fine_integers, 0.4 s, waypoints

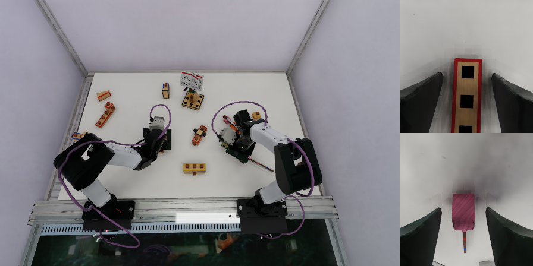R 223 -259 25, 5 10 -99, 88 -48 0, 53. L 323 116 19, 86 -9 -51, -11 -99 0, 58. Camera -154 -36 928, 48 -3 -88, -2 -100 2
22339,-25909,2503,-26467,-15763,-1445,5306,32262,11574,1890,26812,-1509,15281,5829

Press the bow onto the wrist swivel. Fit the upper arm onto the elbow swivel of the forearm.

22303,-25981,2474,-26469,-15799,-1412,5350,32697,11426,2143,26557,-1703,15313,5776
